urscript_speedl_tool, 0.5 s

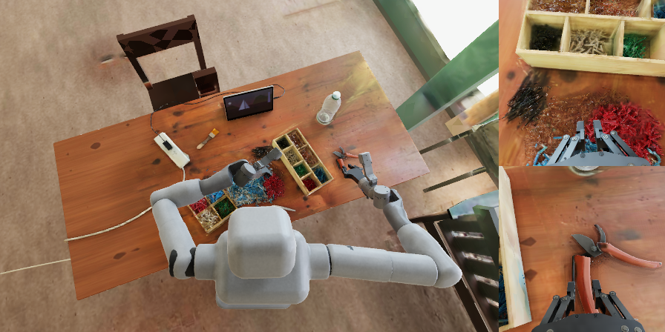R 466 1207 396, -21 67 71, 96 0 29, 22. L 96 1191 383, 45 81 37, 63 0 -77, 12. Camera 1271, 0 95 31, 100 0 0

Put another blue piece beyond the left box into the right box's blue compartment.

speedl(in_tool([0.000, 0.000, 0.000, 0.00, 0.00, 0.00]), a=5) # right
rq_move(175) # right
speedl(in_tool([-0.099, -0.096, -0.048, 0.10, -0.15, -0.13]), a=5) # left
rq_move(215) # left
